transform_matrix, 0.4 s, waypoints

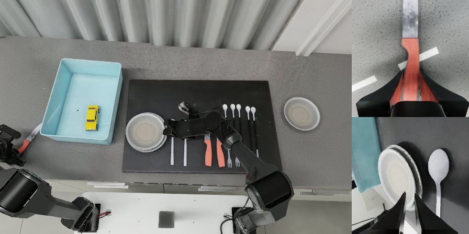R 289 8 55, 4 74 -67, -10 -66 -74, 13. L 197 561 14, 17 -2 -98, -44 -90 -6, 25. Camera 0 -1 921, 38 -2 -93, 3 -100 3
right matrix: 0.994 -0.103 0.040 0.289 -0.099 -0.665 0.741 0.008 -0.050 -0.740 -0.671 0.055; gripper: 0.013
left matrix: 0.882 -0.439 0.175 0.197 -0.442 -0.897 -0.022 0.561 0.166 -0.058 -0.984 0.014; gripper: 0.025

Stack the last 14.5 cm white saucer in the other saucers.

right matrix: 0.979 0.064 0.194 0.303 -0.056 -0.828 0.557 -0.088 0.196 -0.557 -0.807 0.074
left matrix: 0.880 -0.439 0.179 0.194 -0.447 -0.895 -0.001 0.558 0.161 -0.079 -0.984 0.022; gripper: 0.000
